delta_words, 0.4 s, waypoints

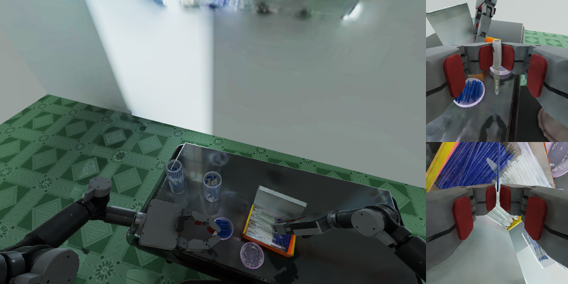R 270 886 313, -46 86 23, -85 -35 -39, 17. L 24 763 240, 93 37 -5, -5 0 -100, 13. Base. Camera 925, 0 74 67, 100 -1 0

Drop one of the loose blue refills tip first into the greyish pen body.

R left 2 down 3 away 2 tipaway 0 close 1 L right 3 up 3 tipaway 0 close 1 B500500500
